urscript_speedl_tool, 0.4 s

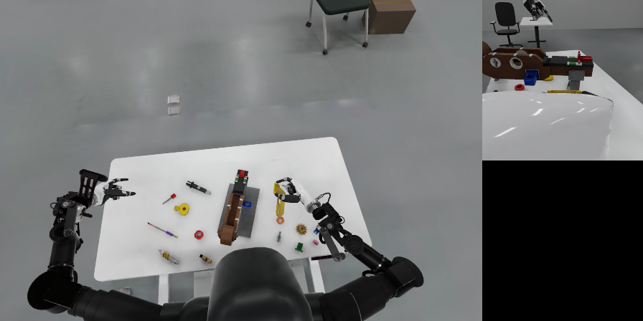R 121 994 441, -96 21 17, 17 -2 99, 43, tips -60 127 186, -68 186 196, -55 135 143, -77 133 138, -98 136 136. L -450 959 444, 83 47 30, -50 39 77, 87, tips 32 113 198, 37 214 197, 30 137 150, 52 135 148, 72 138 148. Camera 1229, -2 87 50, 100 2 0

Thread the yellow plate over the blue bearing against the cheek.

speedl(in_tool([0.167, -0.096, 0.072, -0.06, 0.80, 0.03]), a=5) # right
rq_move(255) # right
set_thumb([0.000, 0.000, 0.000]) # right
set_index([0.000, 0.000, 0.000]) # right
set_middle([0.000, 0.000, 0.000]) # right
set_ring([0.000, 0.000, 0.000]) # right
set_little([0.000, 0.000, 0.000]) # right
speedl(in_tool([0.000, 0.000, 0.000, 0.00, 0.00, 0.00]), a=5) # left
rq_move(0) # left
set_thumb([0.000, 0.000, 0.000]) # left
set_index([0.000, 0.000, 0.000]) # left
set_middle([0.000, 0.000, 0.000]) # left
set_ring([0.000, 0.000, 0.000]) # left
set_little([0.000, 0.000, 0.000]) # left
